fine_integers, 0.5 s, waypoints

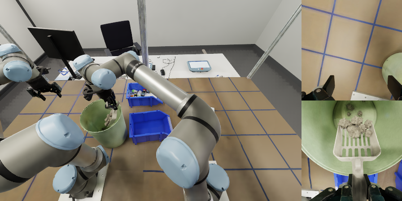R 340 152 355, 0 -19 -98, 100 10 -2, 21. L 399 543 379, 0 0 -100, 25 -97 0, 88. Camera -100 -70 917, 65 2 -76, -1 -100 -3
34021,15195,35544,20172,22225,-2134,2124,39903,54281,37886,-31143,-3979,-17,8758

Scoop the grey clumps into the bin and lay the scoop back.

33862,16707,34323,18197,20089,-5082,39,39903,54270,37857,-31141,-3971,-17,8760
